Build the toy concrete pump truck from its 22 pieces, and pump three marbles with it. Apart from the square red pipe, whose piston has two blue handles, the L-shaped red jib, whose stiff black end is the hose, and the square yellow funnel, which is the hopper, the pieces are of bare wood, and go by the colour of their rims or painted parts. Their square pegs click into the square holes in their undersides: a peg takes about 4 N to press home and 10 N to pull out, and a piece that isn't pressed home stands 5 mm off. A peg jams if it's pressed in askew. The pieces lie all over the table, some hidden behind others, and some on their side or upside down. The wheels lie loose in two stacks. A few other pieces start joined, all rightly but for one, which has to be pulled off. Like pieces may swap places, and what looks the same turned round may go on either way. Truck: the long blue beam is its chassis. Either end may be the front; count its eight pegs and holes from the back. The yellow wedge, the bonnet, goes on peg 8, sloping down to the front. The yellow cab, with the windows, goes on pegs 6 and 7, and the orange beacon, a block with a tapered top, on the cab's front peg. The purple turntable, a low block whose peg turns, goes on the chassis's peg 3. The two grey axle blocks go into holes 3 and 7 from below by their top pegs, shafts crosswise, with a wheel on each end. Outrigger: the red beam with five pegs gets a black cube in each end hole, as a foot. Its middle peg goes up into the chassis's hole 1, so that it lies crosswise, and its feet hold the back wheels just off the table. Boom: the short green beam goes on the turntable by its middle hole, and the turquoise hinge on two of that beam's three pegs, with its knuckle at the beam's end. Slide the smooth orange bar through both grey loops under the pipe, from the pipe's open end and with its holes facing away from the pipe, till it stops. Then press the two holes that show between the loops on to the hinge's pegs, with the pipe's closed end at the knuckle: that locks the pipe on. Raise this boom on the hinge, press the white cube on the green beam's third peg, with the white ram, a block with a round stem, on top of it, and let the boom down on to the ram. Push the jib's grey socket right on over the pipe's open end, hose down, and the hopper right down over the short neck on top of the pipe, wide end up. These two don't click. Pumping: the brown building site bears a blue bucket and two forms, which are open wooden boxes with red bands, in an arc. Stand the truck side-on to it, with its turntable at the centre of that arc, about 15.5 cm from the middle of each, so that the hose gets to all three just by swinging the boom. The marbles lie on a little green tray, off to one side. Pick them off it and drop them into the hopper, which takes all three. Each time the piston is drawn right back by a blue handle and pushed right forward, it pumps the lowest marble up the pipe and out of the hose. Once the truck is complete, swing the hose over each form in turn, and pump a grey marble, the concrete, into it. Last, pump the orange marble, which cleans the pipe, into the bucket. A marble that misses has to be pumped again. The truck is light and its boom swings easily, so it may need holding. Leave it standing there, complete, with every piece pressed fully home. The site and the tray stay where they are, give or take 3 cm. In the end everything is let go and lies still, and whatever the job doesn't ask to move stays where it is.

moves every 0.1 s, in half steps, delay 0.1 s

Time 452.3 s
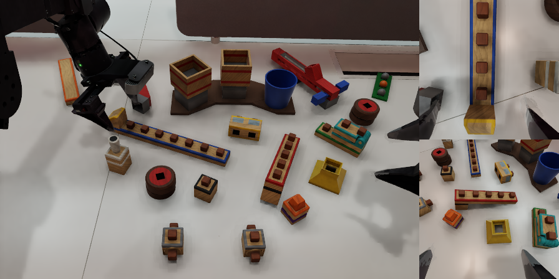C547 R565597334432562539551503586088 L461620378532594489466500406088

L502500493
L502498493
L502498493
L503498495
L503498495
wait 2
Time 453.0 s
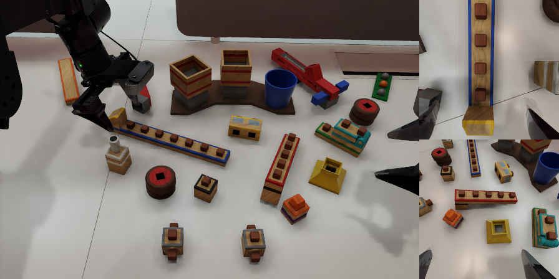C547 R565597334432562539551503586088 L461620378532594488465499406088

hold
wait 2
L508516499499502498465
L515528500499502498465
L516532499500502500479
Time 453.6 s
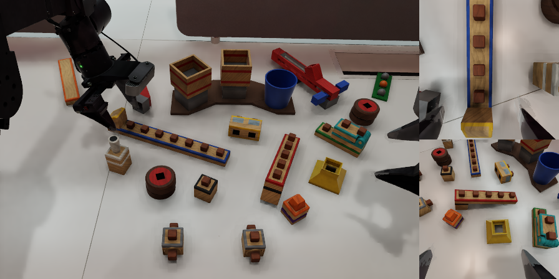C547 R565597334432562539551503586088 L462622377532594486464499407058

L515528501
L511522503
L507518502
L504516501
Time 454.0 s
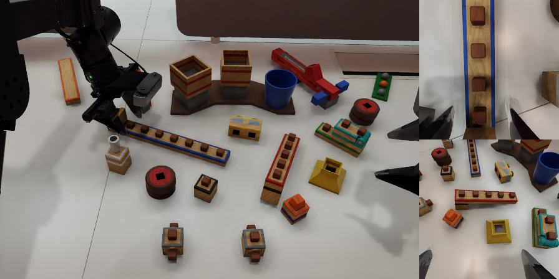C547 R565597334431562539551503586088 L464627377532594486463499407054

L504516501
L504518501
L504516501
L503512501500500500460
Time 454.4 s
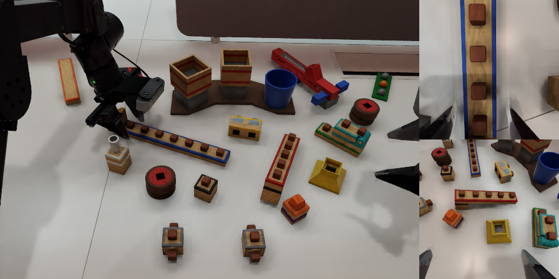C547 R565597334431562539551503586088 L465629377532594486463499407054

L503506501502500499460
L501502502502500499460
L501502502500500500469
L501502502500500500469
